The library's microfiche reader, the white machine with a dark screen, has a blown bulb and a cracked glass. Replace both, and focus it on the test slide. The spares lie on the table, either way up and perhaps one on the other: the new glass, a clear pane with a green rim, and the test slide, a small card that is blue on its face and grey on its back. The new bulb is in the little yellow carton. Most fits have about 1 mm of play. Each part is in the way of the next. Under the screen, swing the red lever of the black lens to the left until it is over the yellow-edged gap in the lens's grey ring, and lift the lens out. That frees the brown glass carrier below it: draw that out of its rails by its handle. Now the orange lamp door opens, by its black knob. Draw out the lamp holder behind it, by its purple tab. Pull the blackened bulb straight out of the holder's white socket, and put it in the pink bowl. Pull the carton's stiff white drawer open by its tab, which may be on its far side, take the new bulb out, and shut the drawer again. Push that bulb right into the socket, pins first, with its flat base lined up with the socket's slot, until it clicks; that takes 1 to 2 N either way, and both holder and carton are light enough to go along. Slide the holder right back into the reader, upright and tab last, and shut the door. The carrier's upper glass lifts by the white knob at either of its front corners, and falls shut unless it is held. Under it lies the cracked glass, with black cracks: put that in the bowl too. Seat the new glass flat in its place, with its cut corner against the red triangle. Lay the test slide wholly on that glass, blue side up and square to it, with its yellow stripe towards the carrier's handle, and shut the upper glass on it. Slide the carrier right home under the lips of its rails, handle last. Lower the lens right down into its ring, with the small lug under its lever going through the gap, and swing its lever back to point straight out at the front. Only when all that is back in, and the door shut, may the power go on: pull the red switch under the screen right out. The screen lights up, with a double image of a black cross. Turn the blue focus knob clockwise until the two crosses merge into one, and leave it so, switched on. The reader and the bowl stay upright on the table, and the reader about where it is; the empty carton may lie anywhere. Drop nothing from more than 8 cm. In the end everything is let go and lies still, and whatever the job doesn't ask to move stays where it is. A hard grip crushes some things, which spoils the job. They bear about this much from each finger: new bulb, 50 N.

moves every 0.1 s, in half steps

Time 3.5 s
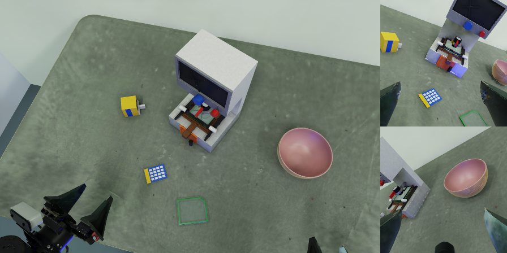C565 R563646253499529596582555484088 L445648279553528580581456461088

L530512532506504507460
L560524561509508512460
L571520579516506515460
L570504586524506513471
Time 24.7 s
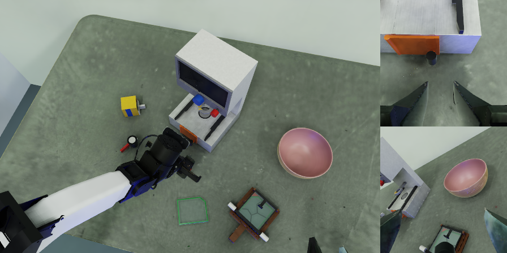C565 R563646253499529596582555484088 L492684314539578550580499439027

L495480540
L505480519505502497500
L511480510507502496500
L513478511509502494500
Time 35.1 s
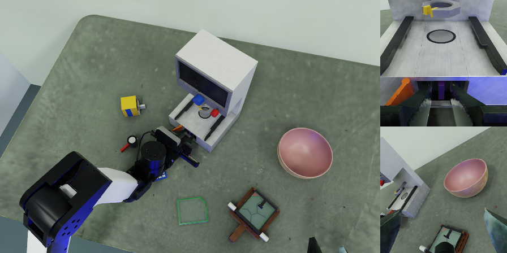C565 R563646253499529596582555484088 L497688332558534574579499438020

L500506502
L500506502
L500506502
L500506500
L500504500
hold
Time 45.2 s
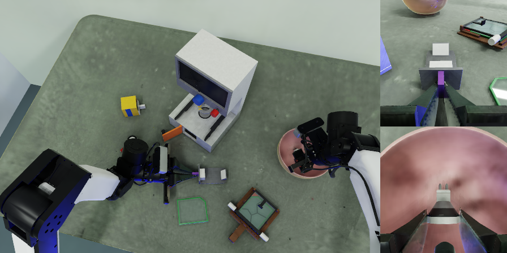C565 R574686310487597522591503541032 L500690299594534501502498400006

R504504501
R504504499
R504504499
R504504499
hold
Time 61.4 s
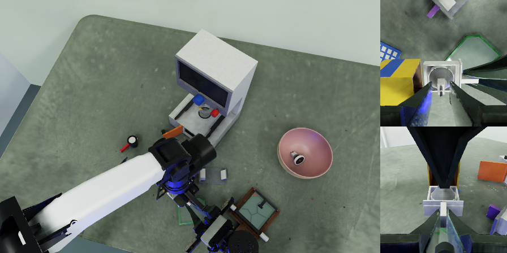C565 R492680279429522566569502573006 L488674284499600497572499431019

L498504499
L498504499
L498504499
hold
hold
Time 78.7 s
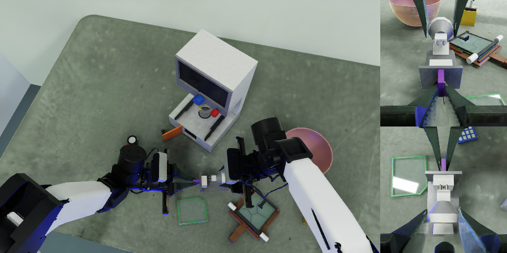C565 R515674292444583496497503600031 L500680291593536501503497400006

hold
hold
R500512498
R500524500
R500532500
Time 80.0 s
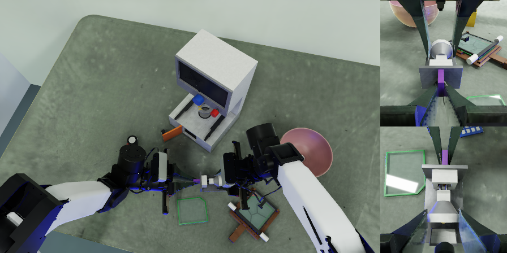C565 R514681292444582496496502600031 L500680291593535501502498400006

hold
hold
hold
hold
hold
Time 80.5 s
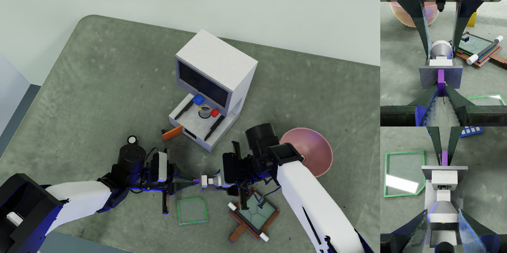C565 R514681292444582496497503600031 L500680291594535501502498400006

hold
hold
R498498500
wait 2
R498498500
hold
R496498501
R496498501
R496500499
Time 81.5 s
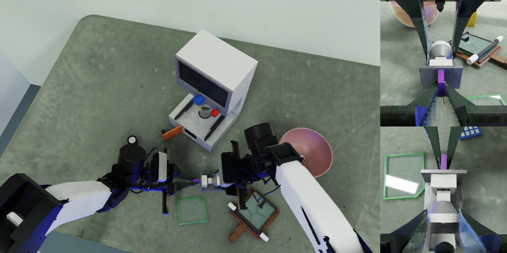C565 R513680292443582496497503600031 L500680291594535501502498400006

R496502499
R496502499
R494500499
R490500500
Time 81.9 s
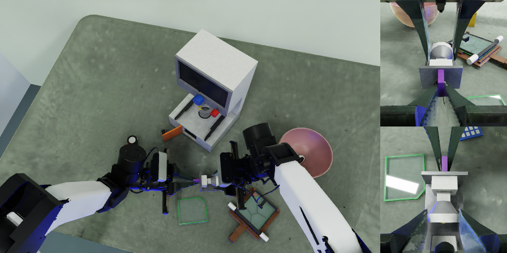C565 R512680292444583496497503600031 L500680291593535501502498400006

R485500499
R483500498
R483500498
R481500498
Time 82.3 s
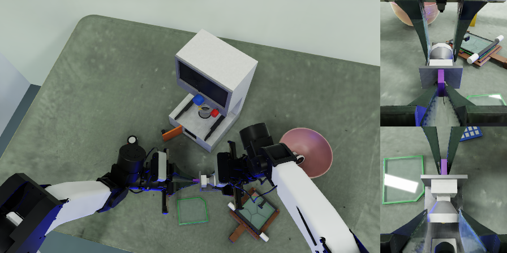C565 R511681292445583497498503600031 L500680292593536502503497400006

R483498498
R484498496
R486498493
R486498495499496504490
R486498495499496504490
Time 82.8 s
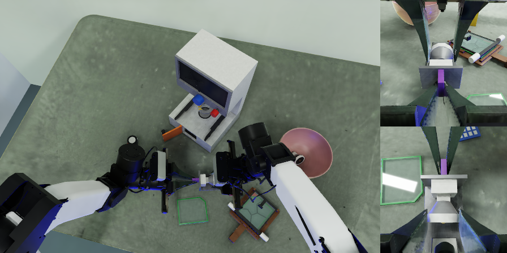C565 R511681293445584497498502600031 L499680292593536502504497400006

R486498493499496504490
R486498493499496504490
R488498493
R488498495
R488498495
R495498495
R501496494
R499496494499496504514
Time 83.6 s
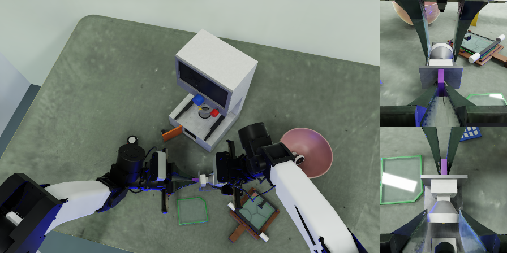C565 R511681293445583497497502600032 L499680292593536502503497400006

R499496494499498504514
R499498494499500504511
R513502501 L494510499
R522474507 L494510499
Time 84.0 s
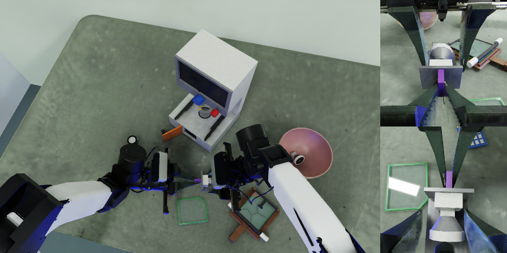C565 R509680291442581495495503600043 L501679291594534501502499400006

R527444508 L494508499
R539434490502516501483 L496506499
R548440470502528508483 L498504500
R564472449502544516491 L469508516500468500495
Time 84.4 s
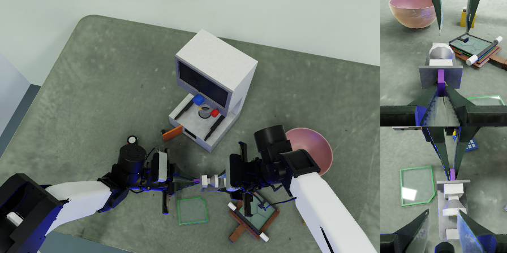C565 R515669286439579503507502600028 L499680291593535504505497400006

R572496441505552521500 L437514530500438500495
R574516443505552521500 L423508548503422497495
R572520447507548519500 L423500554507418496495
R571526446507546519500 L424498552507420496495
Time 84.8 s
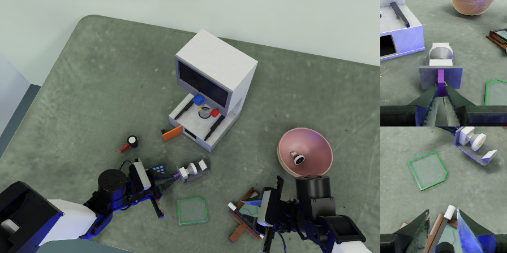C565 R529673272433570524537504593028 L485684297581537545550498413006

R571528446509544518500 L425498547505422495495
R571528446508544517500 L448502548505438495495
R571526446508542517500 L469506551503452497495
R561520456508536515500 L497506546503474497495
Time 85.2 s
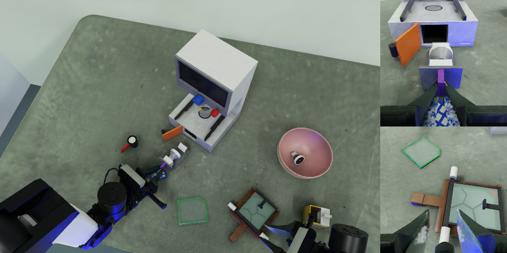C565 R541679259434561544560508580028 L477686305560536571576499436006

R551514463507532511500 L514506542503490497495
R531504482505518505500 L512502524
R514500497502508500500 L502498510
R507498502
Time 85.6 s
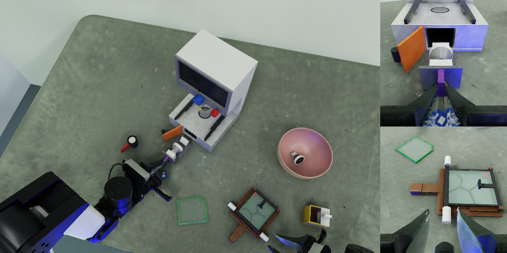C565 R545680255436557551567509574028 L479687309559535573578499437006

R507500502
R507502502
R507502502
R507502502 L499498502
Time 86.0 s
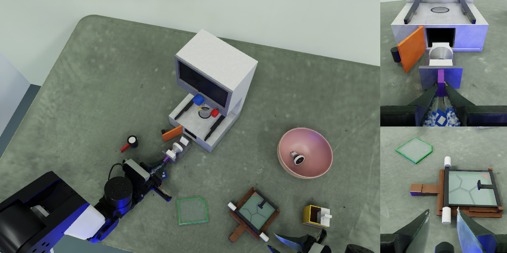C565 R546680255436557552567509573028 L479687309559535573578499437006

R507502502
R504502501
hold
hold
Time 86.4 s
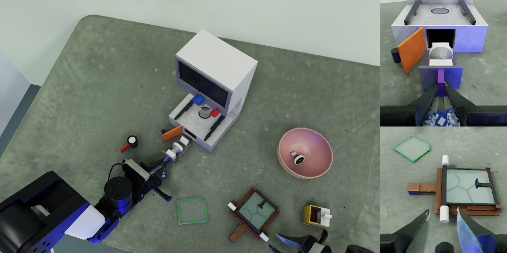C565 R546680255437558552568508573028 L479687309559534573578499437006

hold
L503500505
L507500511
L507502511498500500495
L506506509
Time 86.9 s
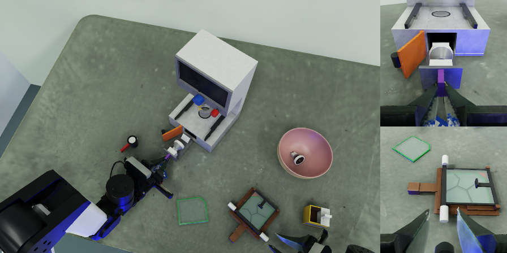C565 R546680255437558552568508573028 L480687311559534573578499438006

L509508510497500503495
L508506508
L508506508
L508506508497500503495
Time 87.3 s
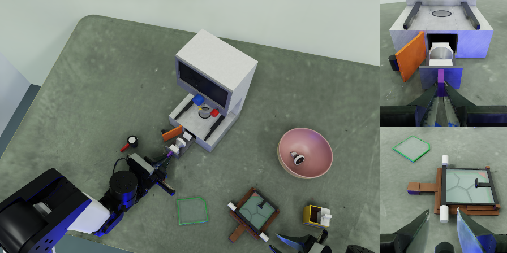C565 R546680255438558552568508573028 L482687313559535573578499438006

L508506508
L508506508
L511504510
L510506508
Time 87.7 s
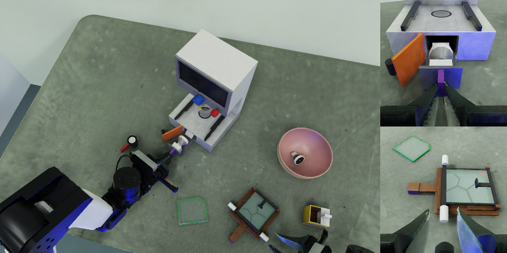C565 R546680255438558552568508573028 L483687315559536573578499438006

L508506508
L509504510
L507504511
L507504511
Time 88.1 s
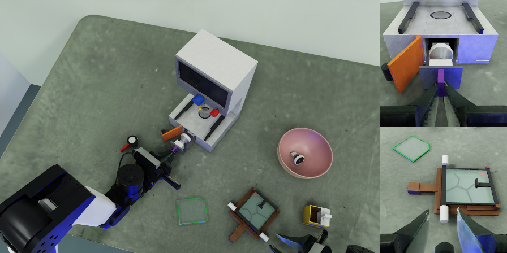C565 R546680255438558552568508573028 L485688317559536573578499437006

L509506510
L508504508
L507504511
L509504510
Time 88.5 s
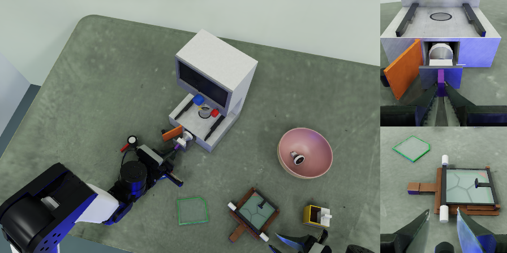C565 R546680255438558552568508573028 L487688319559536573578499438006

L506504509
L507504511
L509504512
L509504510
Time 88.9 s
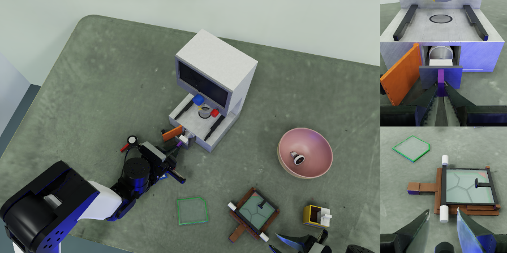C565 R546680255438558552568508573028 L488688321559536573578499437006

L506504509
L507504511
L507504511
L509504510
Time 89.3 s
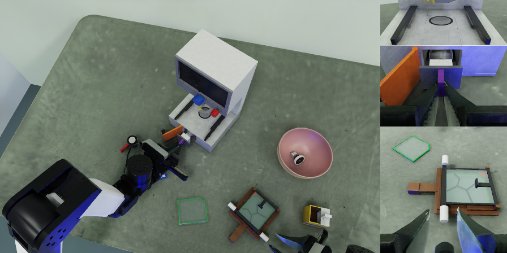C565 R546680255438558552568508573028 L490688323559536573578499437006

L509504512
L507504511
L507504511
L509504510
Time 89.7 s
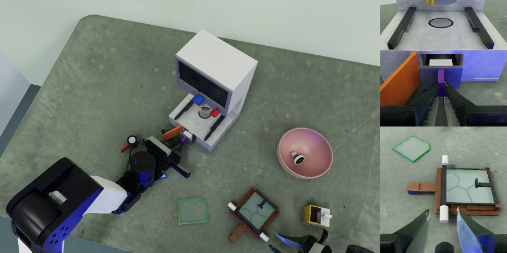C565 R546680255438558552568508573028 L491688325559536573578499437006

L507504511
L507504511
L509504510
L509504510
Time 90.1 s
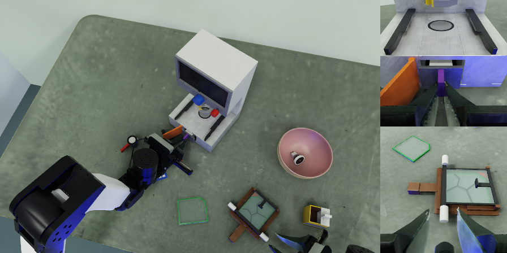C565 R546680255438558552568508573028 L493688327559536573578499437006

L507504511
L509504512
L509504510
L507504511
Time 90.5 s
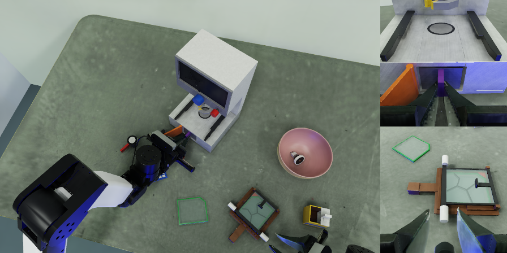C565 R546680255438558552568508573028 L495688329559536573578499438006

L509506510
L507504511
L507504511
L509504512
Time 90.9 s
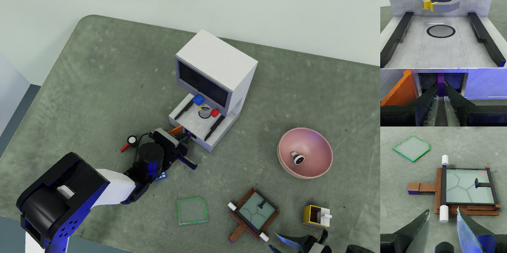C565 R546680255438558552568508573028 L496688331559536573578499438006

L507506511
L507506511
L509504512
L507504511
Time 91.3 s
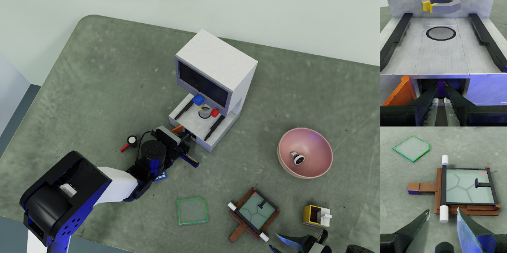C565 R546680255438558552568508573028 L497689332559536573578499437006

L500500500500500500495
L500500500
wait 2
L500500502500500500514
L500500500500500500513
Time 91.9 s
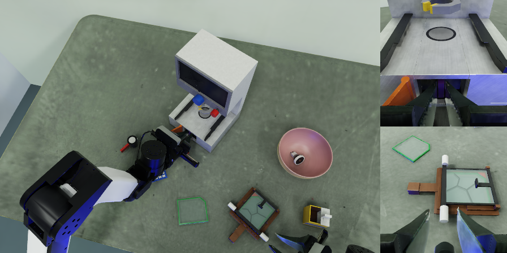C565 R546680255438558552568508573028 L497688332559535573578499438013

L500502500500500500509
L500506498
L482494476
L464484453497502503500
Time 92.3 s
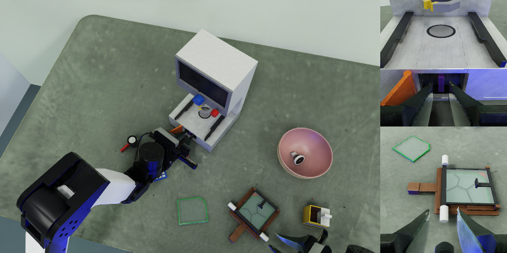C565 R546680255438558552568508573028 L495688329558537572578499438017

L463450451487518514483
L471428458475536525483
L474448478475550531496
L474488488474558535500
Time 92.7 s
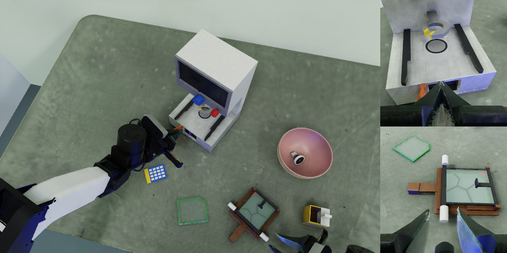C565 R546680255438558552568508573028 L489674326566551555564500423000

L470510503478566538500
L470506513484574535500
L469510518485576532500
L468512512483578533500
